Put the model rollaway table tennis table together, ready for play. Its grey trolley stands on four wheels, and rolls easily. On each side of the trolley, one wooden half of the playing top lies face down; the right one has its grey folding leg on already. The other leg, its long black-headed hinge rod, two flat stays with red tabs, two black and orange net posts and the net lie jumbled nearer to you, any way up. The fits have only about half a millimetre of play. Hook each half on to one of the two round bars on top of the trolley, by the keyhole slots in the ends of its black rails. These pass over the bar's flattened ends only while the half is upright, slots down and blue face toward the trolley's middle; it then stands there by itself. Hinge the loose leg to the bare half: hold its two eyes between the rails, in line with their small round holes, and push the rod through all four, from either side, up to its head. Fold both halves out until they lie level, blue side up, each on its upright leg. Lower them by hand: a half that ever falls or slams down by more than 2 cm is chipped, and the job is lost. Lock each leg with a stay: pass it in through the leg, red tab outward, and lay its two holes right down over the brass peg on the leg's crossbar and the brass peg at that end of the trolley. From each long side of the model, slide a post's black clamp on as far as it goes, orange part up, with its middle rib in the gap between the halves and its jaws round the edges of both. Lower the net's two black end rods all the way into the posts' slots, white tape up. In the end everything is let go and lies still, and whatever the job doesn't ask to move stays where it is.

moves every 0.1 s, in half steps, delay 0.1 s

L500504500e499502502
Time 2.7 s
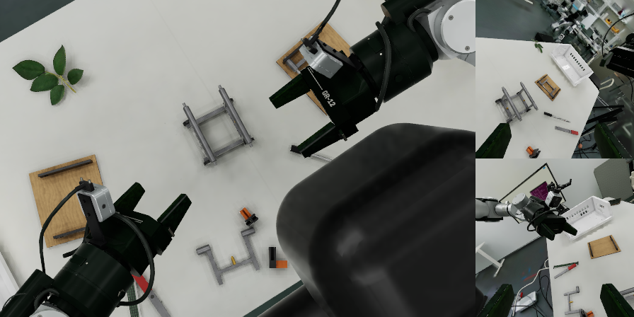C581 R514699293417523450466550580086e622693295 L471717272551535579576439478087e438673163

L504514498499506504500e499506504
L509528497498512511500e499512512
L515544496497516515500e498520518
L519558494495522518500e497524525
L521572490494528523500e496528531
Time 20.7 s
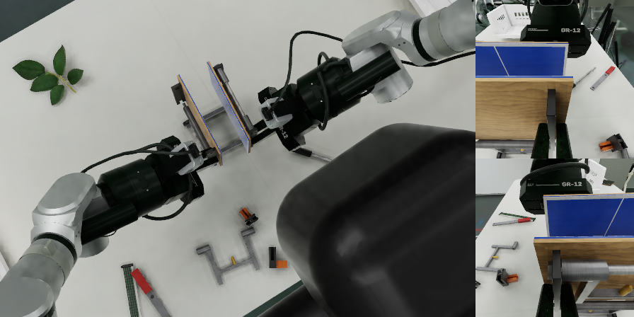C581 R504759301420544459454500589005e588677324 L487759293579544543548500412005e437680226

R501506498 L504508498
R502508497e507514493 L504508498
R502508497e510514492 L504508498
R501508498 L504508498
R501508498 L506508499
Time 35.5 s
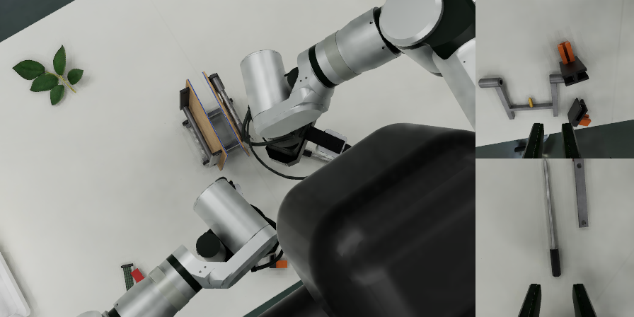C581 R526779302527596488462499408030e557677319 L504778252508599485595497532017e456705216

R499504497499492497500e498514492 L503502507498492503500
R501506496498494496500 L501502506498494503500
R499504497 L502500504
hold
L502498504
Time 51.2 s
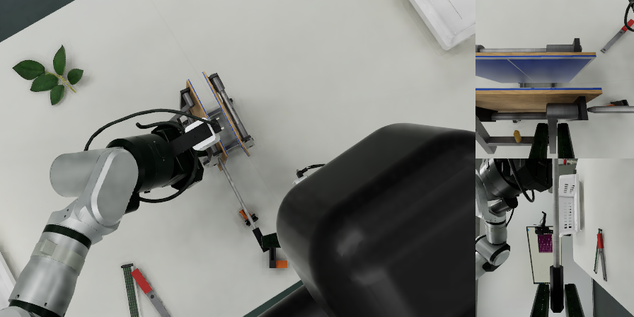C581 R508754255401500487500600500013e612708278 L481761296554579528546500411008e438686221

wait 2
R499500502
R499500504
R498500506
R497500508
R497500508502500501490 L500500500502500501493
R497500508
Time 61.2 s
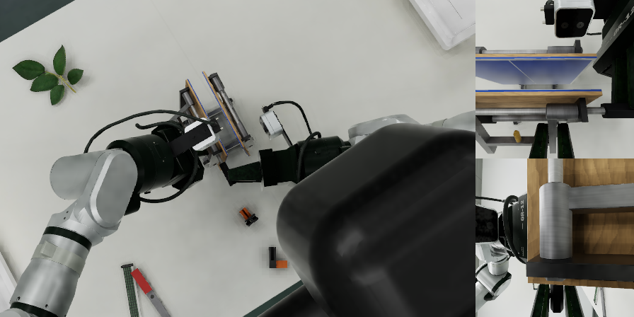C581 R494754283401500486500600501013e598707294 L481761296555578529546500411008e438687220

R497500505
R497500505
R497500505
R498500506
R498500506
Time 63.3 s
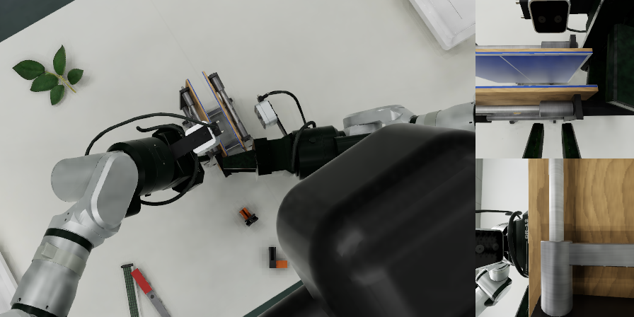C581 R491754288401500486499600501034e595706296 L482762295555578528546500411017e438687220

L499496504
L499498504
hold
hold
hold
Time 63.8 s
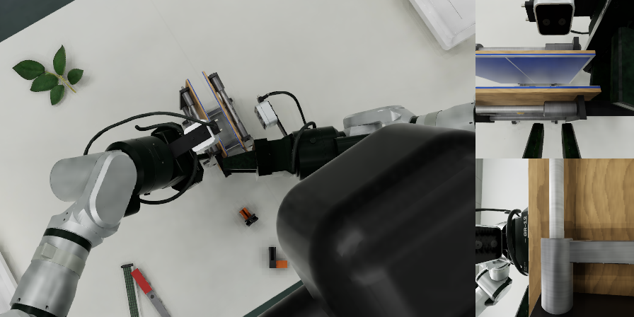C581 R491754287401499486499600500034e596706296 L481762296556578529546500411017e438687220

hold
R524502504e516494501
R566502509e544484506
R579502513e553478507
R547504506e531486504
R513500502
hold
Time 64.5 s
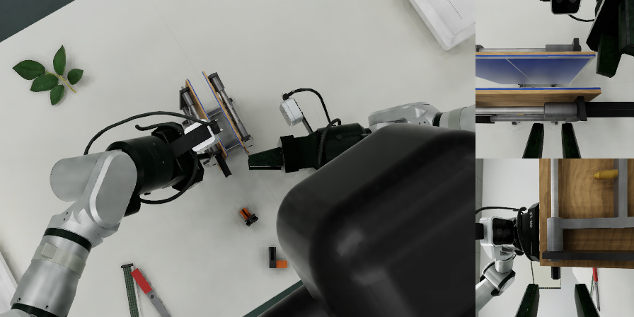C581 R503755289401500486500600500034e603704297 L481762296556578529546500411017e438687220

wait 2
L487482494e488488492
L466450482499500502500e468466476
L459442479499498504500e463458470
L476468489e479476481
L495494494
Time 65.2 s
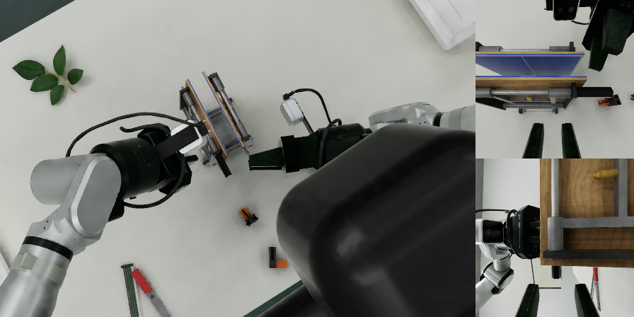C581 R503754289401500486500600500034e603704297 L477754293555578530547501412017e434682216

L498502496
L498502496
L497502498
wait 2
L482494488e495496487
L452484467e485492461
L446480463e486490454
L470490480e493496476
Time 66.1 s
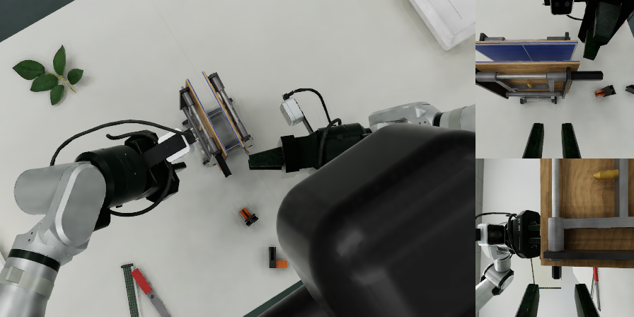C581 R503754289401500486499600500034e603704297 L470752289554579529547501412017e432680212

L495496497
hold
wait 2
R498498499499498497500e502496504
R498494496497496493500e509490511
R500486490498492489500e517480521
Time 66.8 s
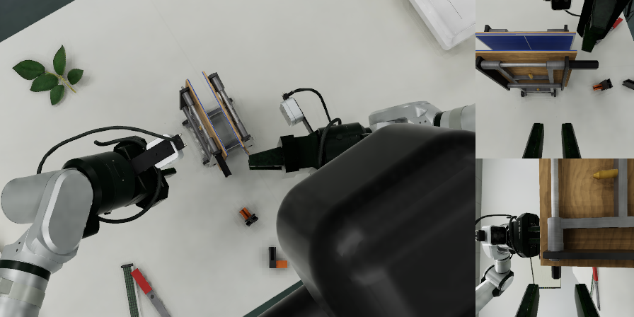C581 R503754289401501485501600500034e604703298 L468751287554579530547501412017e431680209

R503480485497490483500e524468529
R506474480496486478500e530460535
R513470475495486475500e531452536
R516464472500486476500e531448536
R524464468501486474500e531446533
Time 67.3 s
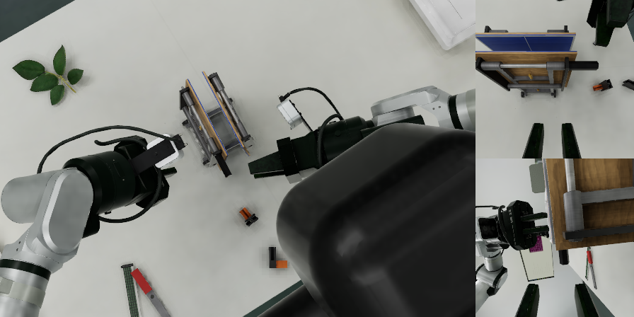C581 R504749284405518475519598498034e610694305 L468751288554579530547501412017e431680209

R527466468500488476500e528448529
R528470470500490478500e523454523
R523476477501492484500e518462517
R516484487502496489500e510476510
R508492496e505490503
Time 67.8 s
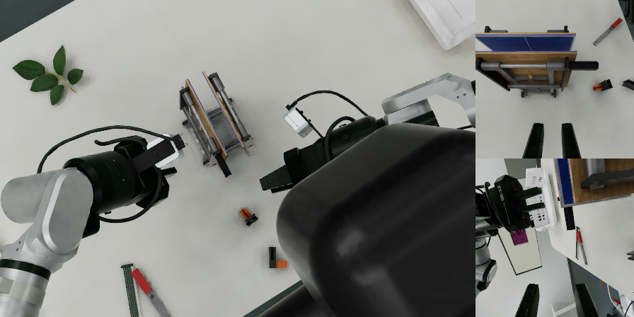C581 R510742277412535467537593500034e615684311 L468751288554579530547501412017e431680209

hold
hold
hold
hold
hold
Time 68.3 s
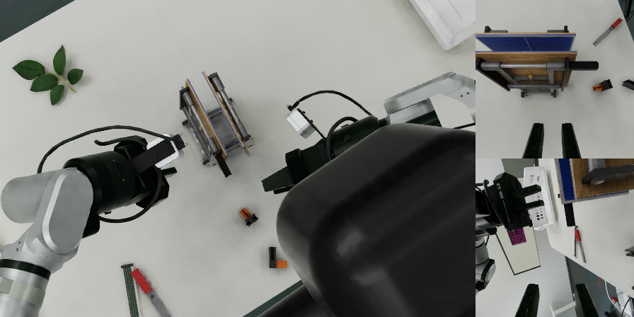C581 R511741277413536467538592501034e616682311 L468751288554579530547501412017e431680209

R499502497e498502499
R495504494506498499500e497506498
R489508488511496498500e495514494
R483508486517494500500e492520490
R478508483520494499500e491524489
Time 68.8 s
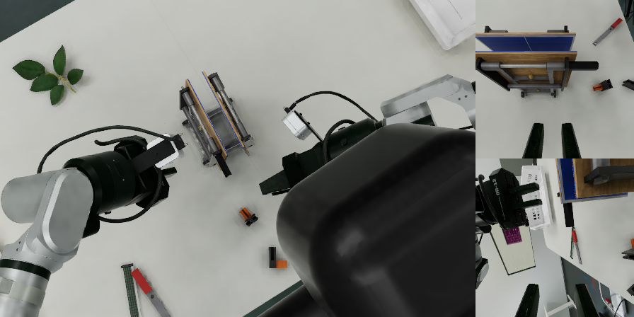C581 R509743276414540468539592508034e615684310 L468751288554579530547501412017e431680209

R474508482526494498500e489528485
R471508482531494497500e486534481
R470506487531494497500e486536478
R468502493534494497500e483536476
R468498500535498495500e482538473
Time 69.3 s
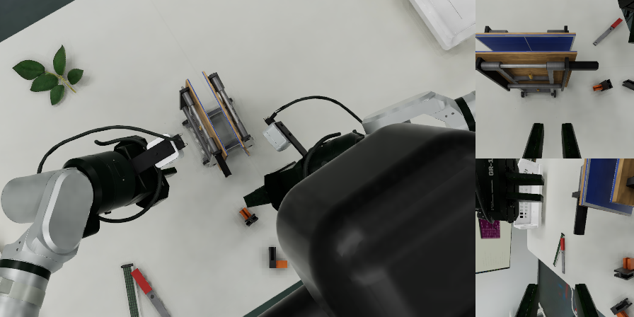C581 R503746273417551475541584535034e612691306 L468751288554579530547501412017e431680209

R468494507539498495500e480538472
R471490514539500493500e480538469
R477486523537502492500e479538466
R482482526536504490500e480534465
R490482532534508489500e479532466
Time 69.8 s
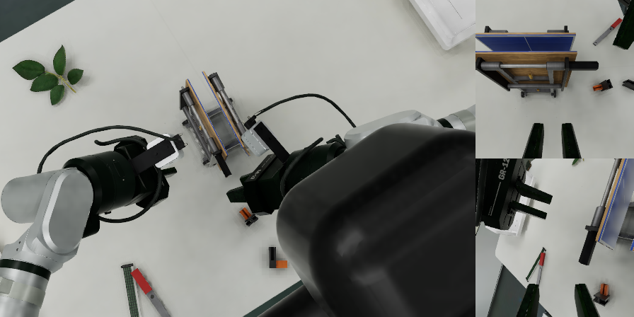C581 R497745277422563496547563562034e607700299 L468751288554579530547501412017e431680209

R495478535531508487500e479530466
R502478536526508486500e480528465
R507478536523510487500e482526466
R513482533520512485500e483522469
R516482530516510487500e483518472
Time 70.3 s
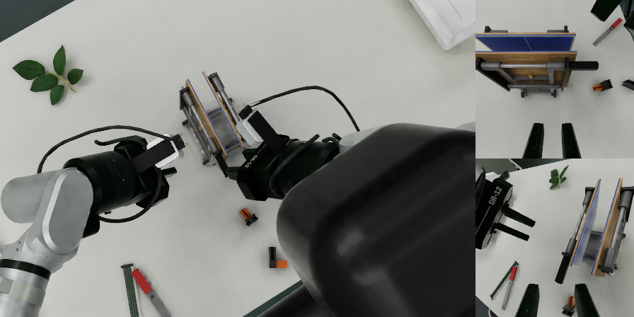C581 R498741288432571519559537572034e602707291 L468751288554579530547501412017e431680209

R515484525512508489500e487514477
R515488520510508490500e489512480
R513490513506506492500e491508484
R508494506e495506489
Re499502494
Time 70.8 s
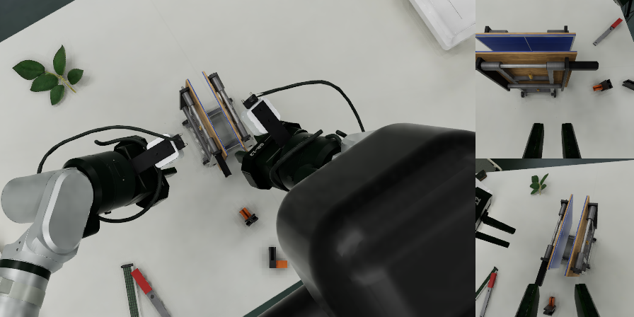C581 R502738293441575530567524571034e599710286 L468751288554579530547501412017e431680209

hold
hold
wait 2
R498506503502504497500e492504494
R498522511506510492500e478512480
R497540512509518484500e459520465
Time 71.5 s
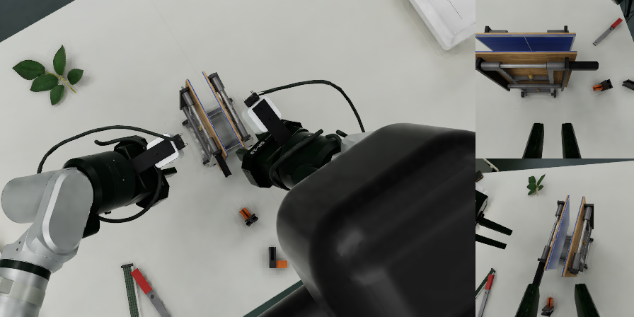C581 R503739294443575533569522569034e597711284 L468751288554579530547501412017e431680209

R500550507511526476500e443526452
R499548497514528473500e431524441
R498536489514526473500e430518440
R498524482514522476500e435512443
R497510479511516481500e447506454
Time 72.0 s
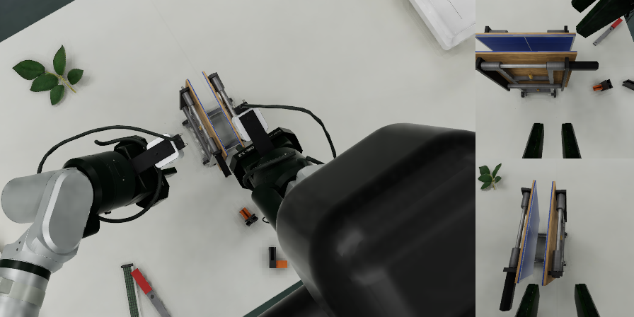C581 R504749296470579554585497552034e584716272 L468751288554579530547501412017e431680209

R498504482505510489500e467502470
R497500491e486500488
R498502496
hold
hold
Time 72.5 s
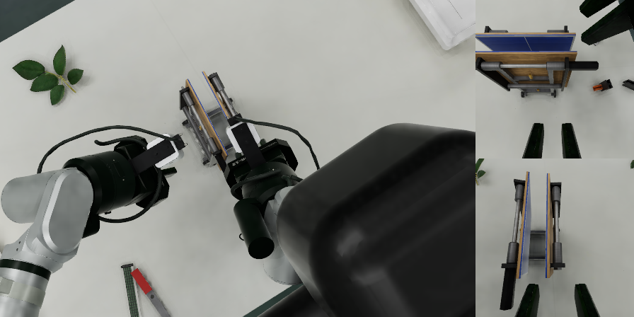C581 R504750294479579558588489546034e578717266 L468751288554579530547501412017e431680209

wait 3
R499502502500498500507
R498506503500498500507
R498510506
R499512509
R499512512
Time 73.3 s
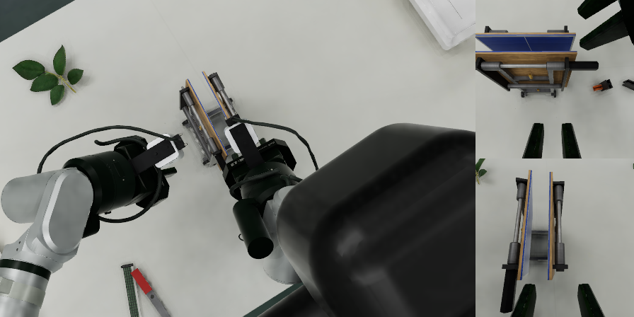C581 R503751294479579558588489547040e578717267 L468751288554579530547501412017e431680209

R499512512
R498512511
R498512511e495498521
R499510509e496498524
R499508509
